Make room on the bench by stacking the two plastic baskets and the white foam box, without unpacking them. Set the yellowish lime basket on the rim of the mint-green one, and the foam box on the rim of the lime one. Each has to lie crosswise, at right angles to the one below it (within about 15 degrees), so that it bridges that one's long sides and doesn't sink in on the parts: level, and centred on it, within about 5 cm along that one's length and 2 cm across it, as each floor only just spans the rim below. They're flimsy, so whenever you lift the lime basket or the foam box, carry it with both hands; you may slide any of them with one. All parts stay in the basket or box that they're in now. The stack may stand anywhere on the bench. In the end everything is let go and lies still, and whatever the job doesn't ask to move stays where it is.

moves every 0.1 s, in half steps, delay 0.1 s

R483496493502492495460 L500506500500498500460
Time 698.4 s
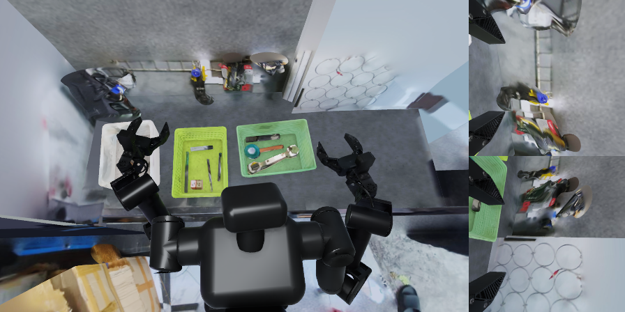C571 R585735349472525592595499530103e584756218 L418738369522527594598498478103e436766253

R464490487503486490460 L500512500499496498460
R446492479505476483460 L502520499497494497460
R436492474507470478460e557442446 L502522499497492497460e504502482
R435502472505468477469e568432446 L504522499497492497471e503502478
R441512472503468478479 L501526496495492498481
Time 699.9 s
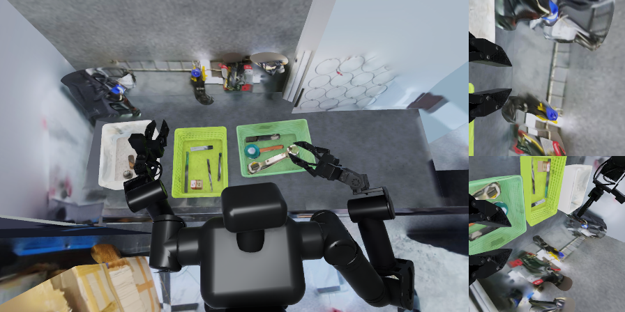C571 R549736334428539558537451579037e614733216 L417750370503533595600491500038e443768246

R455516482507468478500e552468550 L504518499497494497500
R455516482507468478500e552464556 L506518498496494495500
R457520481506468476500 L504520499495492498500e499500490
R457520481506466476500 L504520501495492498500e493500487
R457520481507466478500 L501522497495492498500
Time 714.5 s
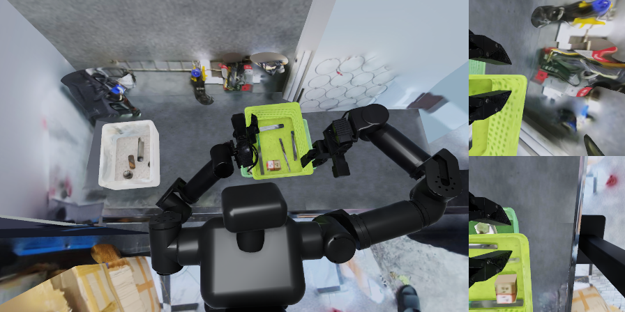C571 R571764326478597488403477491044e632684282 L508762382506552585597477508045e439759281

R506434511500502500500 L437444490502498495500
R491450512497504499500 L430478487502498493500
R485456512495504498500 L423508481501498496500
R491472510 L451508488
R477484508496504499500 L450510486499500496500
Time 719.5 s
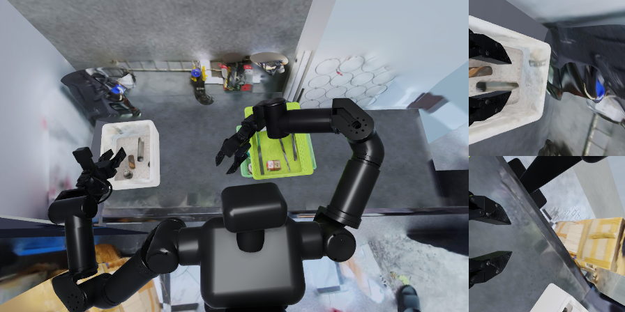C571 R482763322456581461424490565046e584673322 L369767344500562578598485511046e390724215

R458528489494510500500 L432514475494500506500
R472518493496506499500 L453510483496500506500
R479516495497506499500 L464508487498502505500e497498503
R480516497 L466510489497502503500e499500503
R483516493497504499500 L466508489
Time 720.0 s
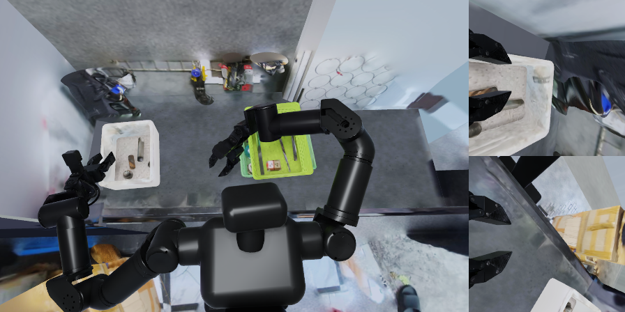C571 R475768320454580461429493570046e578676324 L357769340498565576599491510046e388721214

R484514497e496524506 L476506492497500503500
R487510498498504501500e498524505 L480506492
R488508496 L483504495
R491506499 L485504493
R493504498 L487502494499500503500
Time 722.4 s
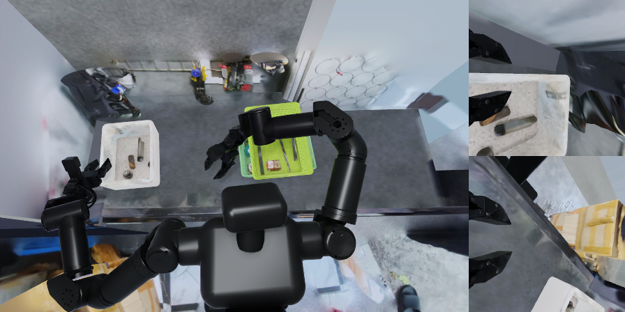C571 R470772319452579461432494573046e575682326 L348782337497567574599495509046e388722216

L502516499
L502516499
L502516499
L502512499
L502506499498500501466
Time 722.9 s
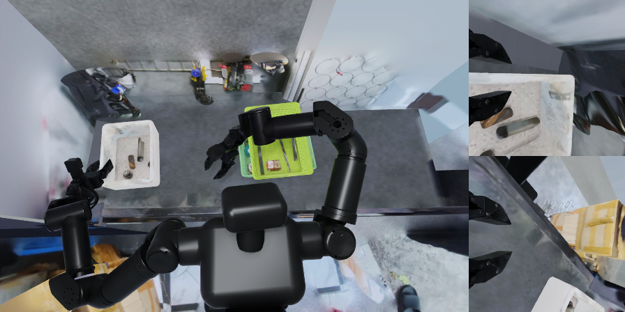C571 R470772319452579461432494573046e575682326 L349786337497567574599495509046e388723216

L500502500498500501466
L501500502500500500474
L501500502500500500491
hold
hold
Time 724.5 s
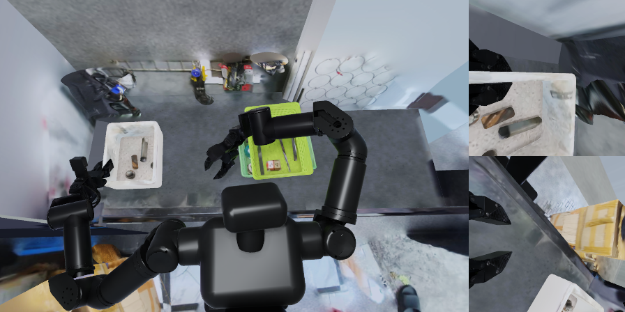C571 R470772319452579461432494573046e575682326 L353785337499567574600498504015e388722215

L567500510500526500500
L570500511500526500507
L572502511499526498500
L572502511499526498500
L574502510499526498500e496504512
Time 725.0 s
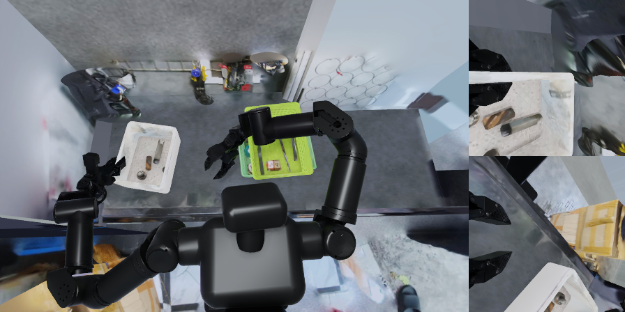C571 R470772319452579461432494573046e575682326 L370784341516567573598498481016e386719217

L575504509497528499500e496504512
L578502510499526498500
L578504510499526498500
L577504509499526498500
L577504509499526498500
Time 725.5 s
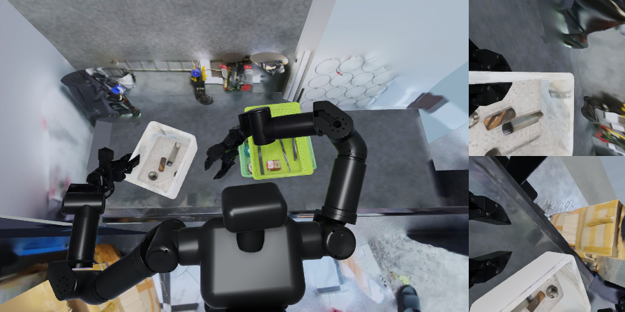C571 R470772319452579461432494573046e575682326 L386785344531567567592497460016e384719220

L579502508499526498500
L579502506497526499500
L577502507498526501500
L577502507500524500500e491500529
L573502504499522498500e492502526
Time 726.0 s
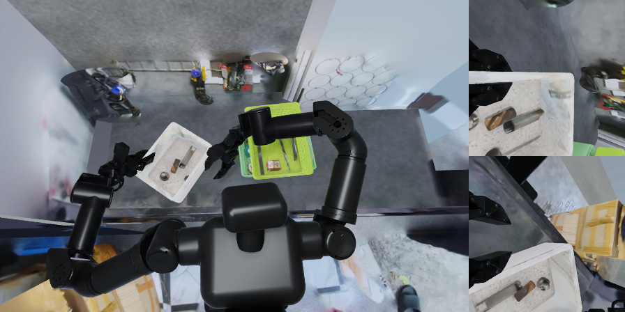C571 R470772319452579461432494573046e575682326 L403785347544567559582498442016e381716227

L565502503499520498500
L552500503499516498500
L542500500497514499500
L536500500498512501500
L532500499500510500500
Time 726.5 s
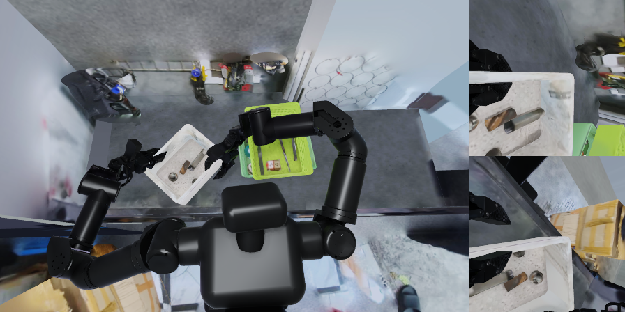C571 R470772319452579461432494573046e575682326 L415785348552568553573497432015e380715232

L527502499499508498500
L523502498499506498500
L518502498500506500500
L518500498
L518502498499506498500
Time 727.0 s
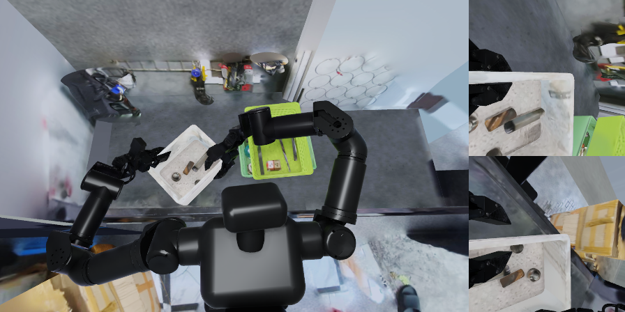C571 R470772319452579461432494573046e575682326 L420785349554567550570497428016e379714235

L516502497497504497500
L511502496494504496500
L508502497
L505502496
L505502496e502510495
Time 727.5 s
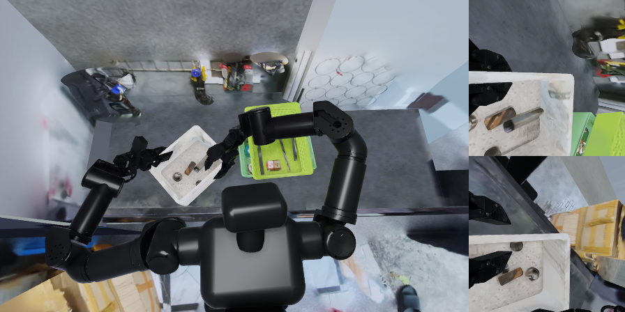C571 R470772319452579461432494573046e575682326 L422785349556567548568495427015e378712238

L505502496e502510495
L505500496
L505502496
L505502496
L505502496
L502502495
L502502495
L502502495
L503502497
L503502497
R497524499 L503500497
R496542495 L503500497
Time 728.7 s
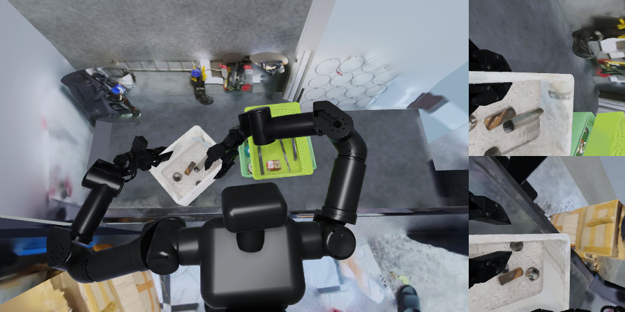C571 R470773319452579461432494573046e575682326 L422785349557567547568495427015e378713237

R497538492 L503502497
R499530496 L503502497
R498528501 L503500497
R500528500e503532501 L503500497
R498522501e504532501 L503502497
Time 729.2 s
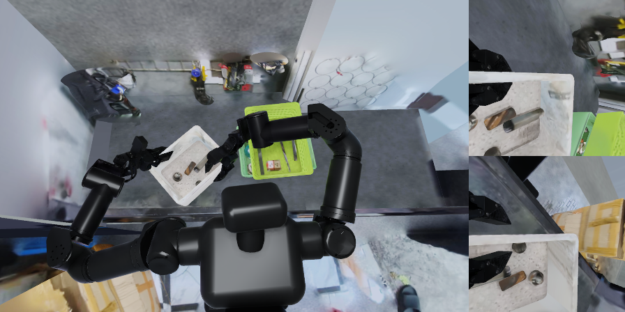C571 R469781319453579461431494573046e573687326 L422785349557567547568495427015e378713237

R498516501 L503502497
R500514500 L503500497
R500512500 L503500497
R498514501 L503500497
R499514503 L503502497
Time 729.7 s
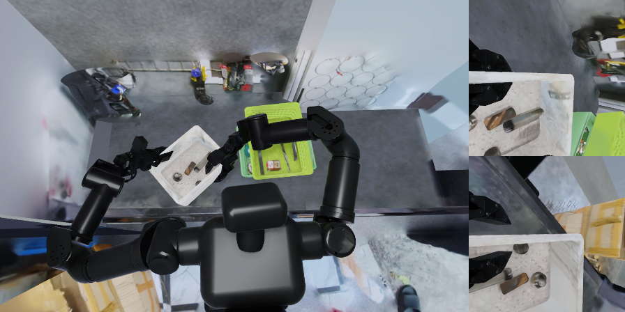C571 R469785319452579461432495573046e573692326 L422785349557567547568495427015e378713237

R500512500e506520498 L503502497
R500506500500500500460e506516500 L503500497500500500490
R499500498498502501460 L503500497
R500498500500502500463
R500498500500500500482
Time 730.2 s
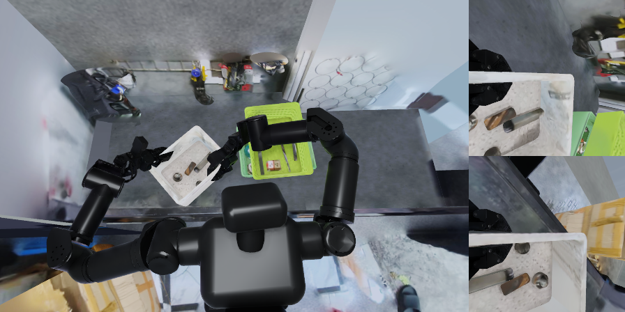C571 R469787319452579461432495573017e573694326 L422785349557567547568495427015e378714237

R500500500500500500486
R500500500500500500486
R500500500500500500486
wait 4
R500486500 L500486500
R500472500 L500474500
R499442504 L499444504
R498422507 L500422506
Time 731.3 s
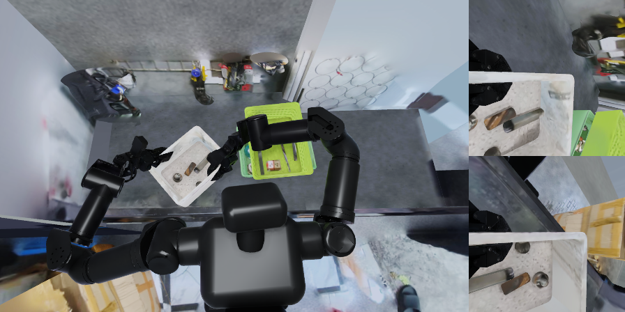C571 R469783318453579460432496573015e575692326 L423782348557568546568494427015e378713236

R503400509 L506396511
R509386507503502501490e536444489 L512384511504502499490
R518382509503506503490e547442483 L526378518504506501490
R527384510503508503490 L536380523504508501490
R538390512503510503490 L550384527505510502490e486460552
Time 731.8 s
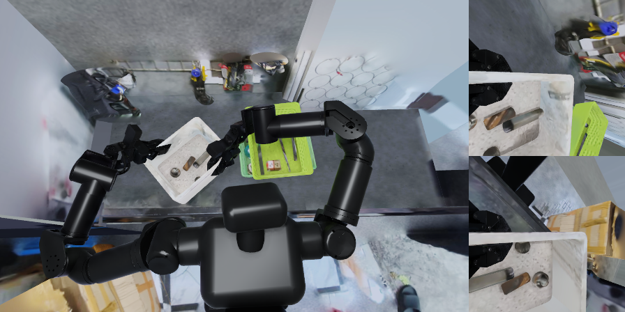C571 R473759318452579461434497575015e582679323 L427759349558568545566492426015e377709238

R543394514505510502490 L558388531507512502490
R553404513504512501490 L572398534507514502490
R560412513503514501490 L580408535505516502490
R556440510503514503490 L577438532503516503490
R552462509503512503490 L571460528503514503490
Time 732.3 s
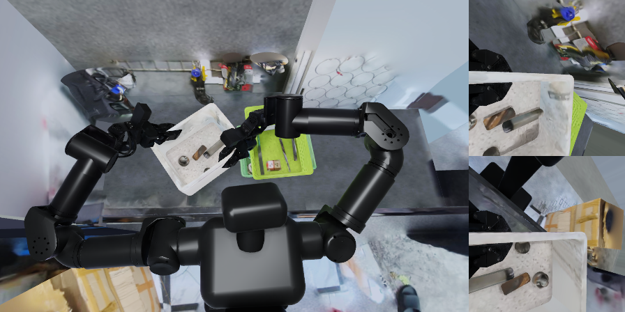C571 R486737320449579466441496581015e597668314 L443736355563567540559493419015e375694252

R551474505503512501490 L569474522501514502490
R531482504501508502490 L545484514501510502490
R532490506503508501490 L546492516503510501490
R543496506503510501490 L562496518502510499490
R553494507501512502490 L574496523500512500490
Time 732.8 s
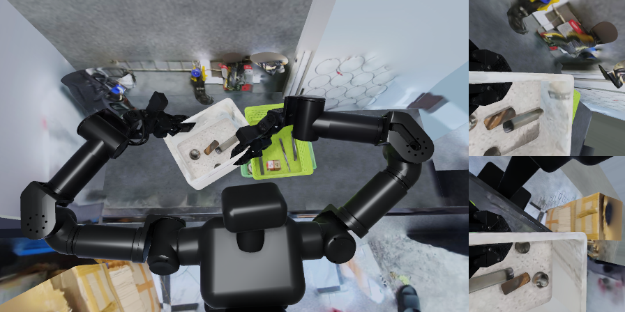C571 R497733321446579472449496586015e609667306 L457732360566567534551494414015e378678263

R534494505501508502490 L548498517500510500490
R532494508503508501490 L548496517503510501490
R543496508503510501490 L562496518502510499490
R552494509503512501490 L574496523500512500490
R532496506501508502490 L550498516500510500490
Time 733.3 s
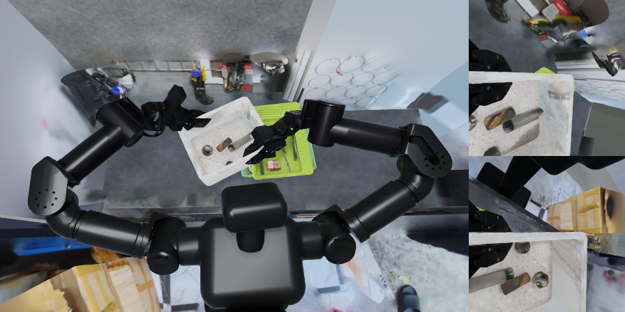C571 R508733322444579476456496590015e619670298 L472732364568567529544494410015e384669275

R532496508503508501490 L550498516503510501490
R543496508503510501490 L564498518502510499490
R552494509503512501490 L576496522500512500490
R532494506501508502490 L550498514500508500490
R532494508503508501490 L550498514502510499490
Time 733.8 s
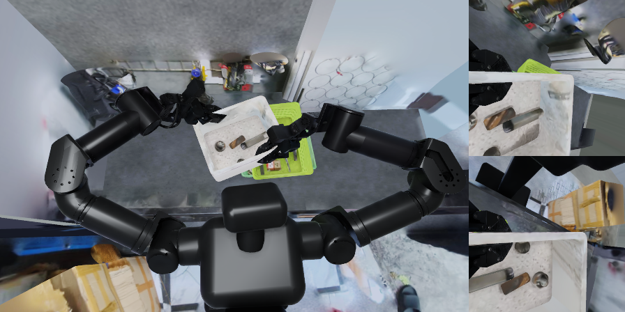C571 R518733323442579481464496593015e627674289 L486732368570567523536494407015e393664287

R541494509503510501490 L564498518502512499490
R550494510503514501490 L578496521500512500490
R532494508503508501490 L552498514500508500490
R532496508503508501490 L552498514502508499490
R541496509503510501490 L563498516502512499490
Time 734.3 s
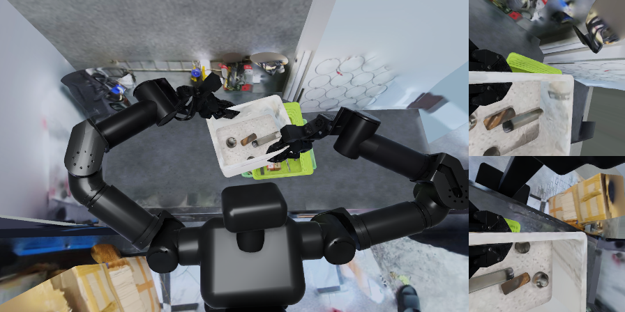C571 R527733324441579485471496595015e632678281 L498732371572567518530493405015e401662296

R550496510503512501490 L577498519502514499490
R531496508503508501490 L552498514500508500490
R531498508501508502490 L552502514500508500490
R542498511503510501490 L565502515502510499490
R548498510503512501490 L574502516502512499490
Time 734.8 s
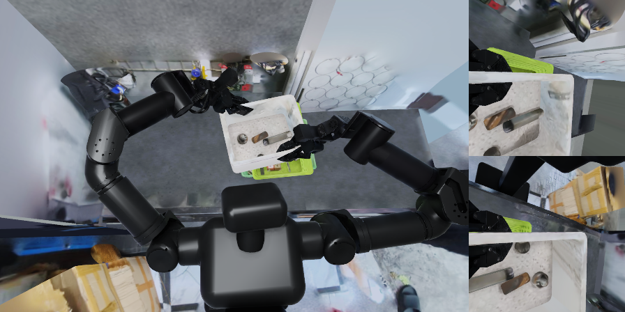C571 R538734325440579490479496598015e636684271 L513733375573567511521494402015e413663305

R531498508503508501490 L551502512500510500490
R524498508503508501490 L542502511500508500490
R524500508503506501490 L542502511502506499490
R524500508503506501490 L539502509502506499490
R517498507 L532502508
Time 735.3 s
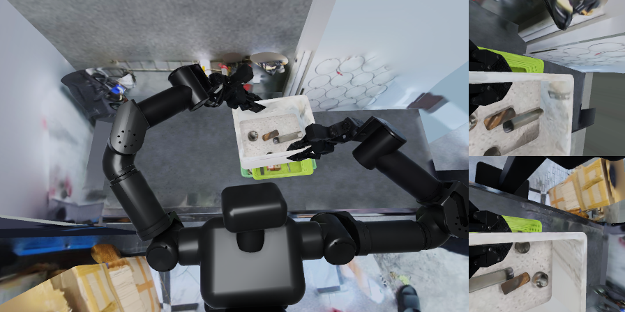C571 R546735327439579494485496599015e638689264 L525734378574567506514494401015e424664312

R515498505503504501490 L527500505502504499490
R511496507 L523500505
R508496506503504501490 L521498505502504499490
R508496506 L518498504
R508496506 L518498504502504499490
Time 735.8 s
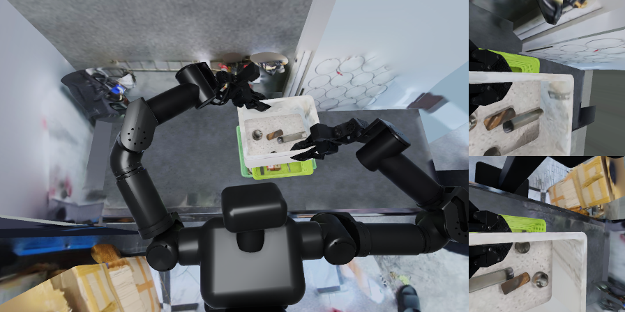C571 R549735327439579496488496599015e638691261 L529735379574567504512494401015e428665314

R508496506503502501490 L518498504
R506496506 L518498504
R504494505 L511498502
R499494504 L507496502
R499494503 L506496500
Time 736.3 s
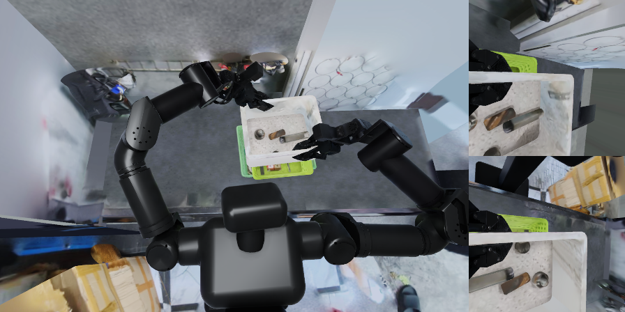C571 R551736328439579497489496599015e638692260 L532735380574567504511494401015e431666315

R499494503 L506496500
R499494503 L506496500
R497494503 L504496501
R498494505 L504496501
R498494505 L504496501
R497494503 L504496501
R499494503 L504496501
R499494503 L504496501
R497494503 L504496501
R497494503 L504498501
R497494503
R497494503
R495502504 L503506501
R495508504 L501512502
R495510504503502501490 L500516500498502501490
R495510504 L500516500
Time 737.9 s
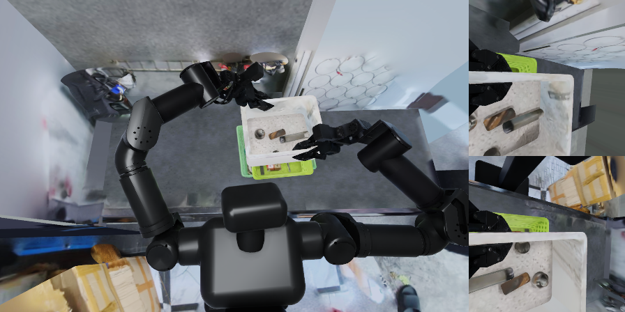C571 R551737328439579497490495599015e638693260 L532736380574567504510495401015e431667315

R495506504 L500512500
R496506501 L499514498
R497508503 L499514498
R496508501 L499514498e493518505
R496504501500500500533 L499510498500500500532e492516503
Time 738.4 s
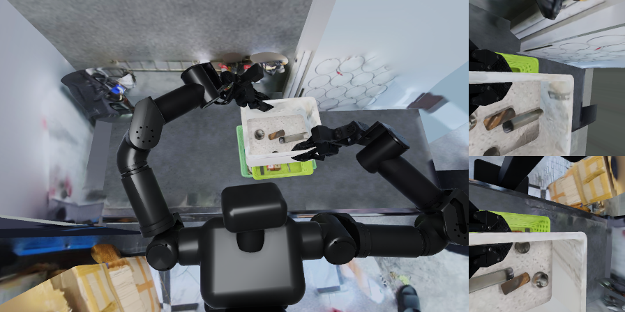C571 R551740328439579498491495599015e638693260 L532738380574567503509494401015e432668316

R497500503502498499532 L499506498499500498532
R498500501502498499529 L497504497498500501527
R503500501500500500512 L494504500498500501510
R502502499 L494504500
L494502502
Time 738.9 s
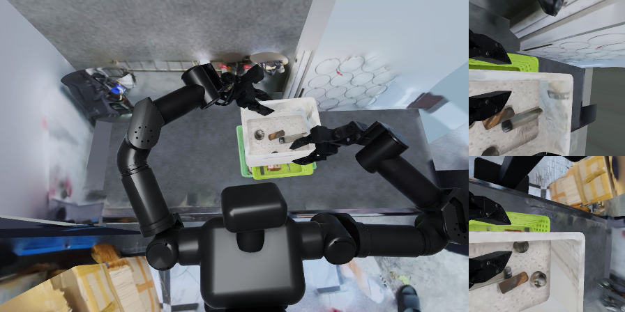C571 R550739329439579498490494599045e638693260 L533739380574567503509494401046e431670316

L494504500
L494504500
L496504499
L496504499
L496504499
L496504499
L496504499
L496504499
L496504499
L496504499
L496502501
L496502501
L496502501
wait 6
R499474498 L501474502
R499448498 L501448502
R501428497 L501424502
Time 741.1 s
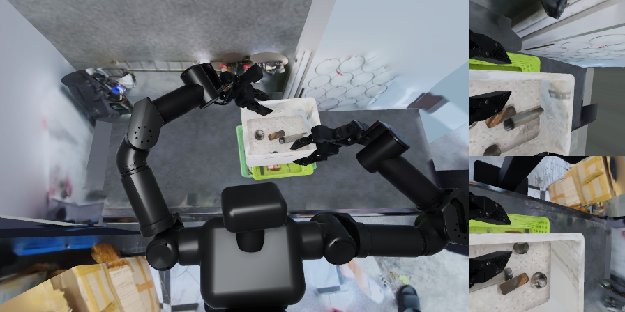C571 R551737328439579497490496599046e638693259 L532737380574567502509493401046e430669316

R506426494 L499420498
R529428473 L478424474
R546432452 L459428451
R544448457 L457444450
R532466470 L470458462
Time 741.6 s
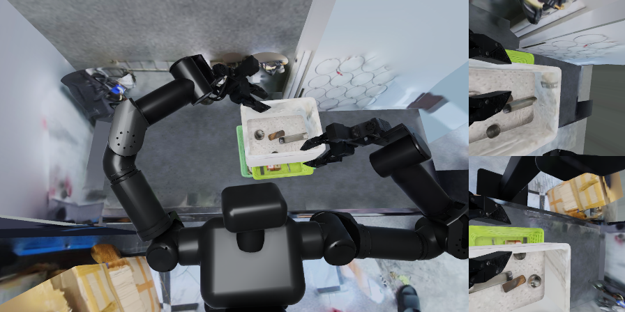C571 R557721320439579496489496599046e638695255 L526721374574567502509493401046e424660310

R524478477 L479472469
R519484483 L483478476e471498483
R516486486 L487482481e476500487
R510490492 L496488489
R508492493 L497492491
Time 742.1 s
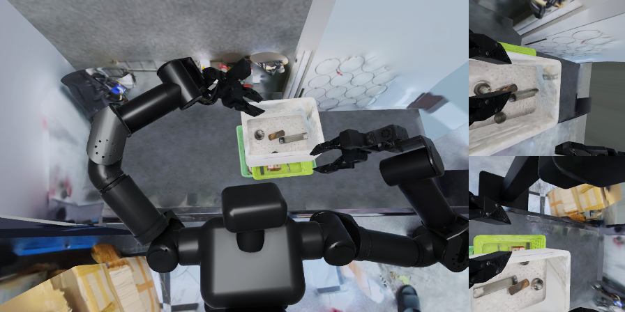C571 R563717314439579497490495599046e638699249 L521717367574567503509494401046e416658305

R508494493 L495490491
R508494493 L494488489
R508494493 L494490489
R508492493 L496490489
R508492493 L495490491
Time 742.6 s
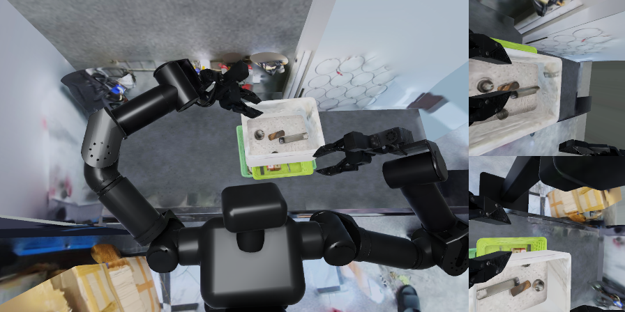C571 R565716312439579497490495599046e638701247 L519716365574567502509493401046e414657303

R505494496 L497492492
R502496499e501492491 L501494496
Re502490493 L501494497
L502494499
L504496499
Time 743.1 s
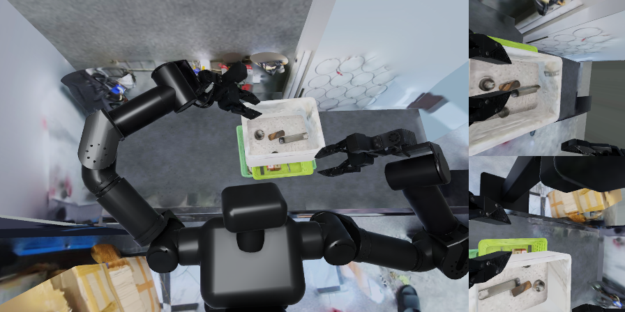C571 R566715311439579498490495599046e638701245 L518715364574567503509494401046e413657302

L504496499
L504496499
L504496499
L504496499
L504496499
L502496499
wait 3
